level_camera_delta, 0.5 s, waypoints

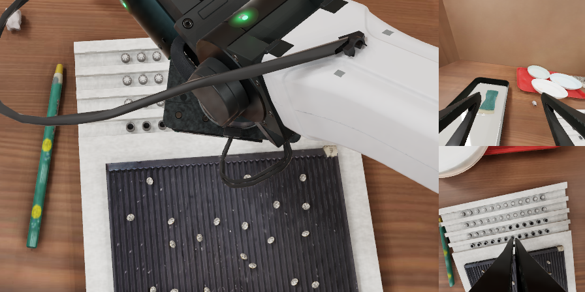R 60 673 272, 5 95 30, 99 -1 -11, 5. L -254 552 242, -3 9 100, 99 -11 4, 95. Camera 730, 7 94 33, 100 -7 0

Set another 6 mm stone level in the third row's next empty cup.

R495511521487488502497 L500500500500500500500
